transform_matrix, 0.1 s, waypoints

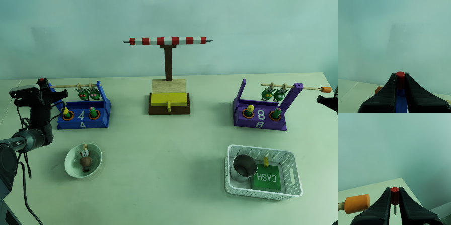R 506 -598 162, 94 -30 -17, -30 -95 0, 12. L 539 436 190, 97 24 0, 24 -97 0, 12. Camera 16 -12 766, 56 1 -83, 0 -100 -2
right matrix: 0.167 -0.303 0.938 0.506 -0.051 -0.953 -0.298 -0.598 0.985 0.002 -0.175 0.162; gripper: 0.012
left matrix: 0.003 0.241 0.970 0.539 -0.003 -0.970 0.241 0.436 1.000 -0.004 -0.002 0.190; gripper: 0.012

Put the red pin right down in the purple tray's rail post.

right matrix: 0.164 -0.305 0.938 0.506 -0.048 -0.952 -0.301 -0.596 0.985 0.004 -0.170 0.162; gripper: 0.005
left matrix: 0.000 0.239 0.971 0.539 -0.002 -0.971 0.239 0.436 1.000 -0.002 0.000 0.192; gripper: 0.005
